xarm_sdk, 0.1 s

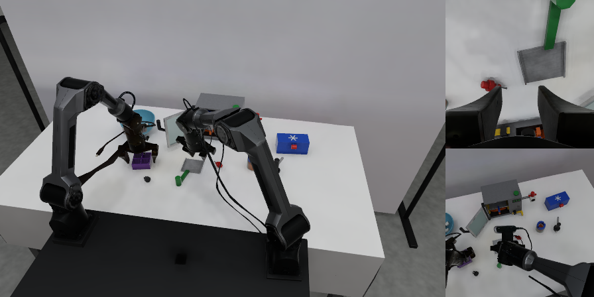R 356 14 102, 34 -2 -94, 22 97 6, 38. L 372 254 27, 15 4 -99, -24 97 1, 95. Camera -498 -229 888, 75 13 -65, 18 -98 0
right.set_servo_cartesian([356.1, 14.0, 102.2, 176.5, 19.3, 166.3])
right.set_gripper_position(325)
left.set_servo_cartesian([372.0, 253.9, 26.5, 179.6, 9.0, -166.4])
left.set_gripper_position(816)

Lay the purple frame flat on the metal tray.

right.set_servo_cartesian([356.3, 14.2, 102.5, 176.5, 19.3, 166.3])
right.set_gripper_position(334)
left.set_servo_cartesian([375.9, 252.6, 26.7, 180.2, 9.8, -166.2])
left.set_gripper_position(824)
